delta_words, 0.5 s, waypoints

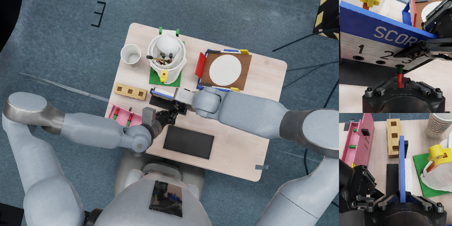R 19 1016 104, -36 93 13, 31 -1 95, 8. L 34 1060 62, 50 78 39, 87 -42 -27, 11. Camera 1138, 0 100 5, 100 0 0

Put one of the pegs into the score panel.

R down 1 near 2 tipnear 1 close 8 L right 2 down 1 away 3 tipaway 1 close 11
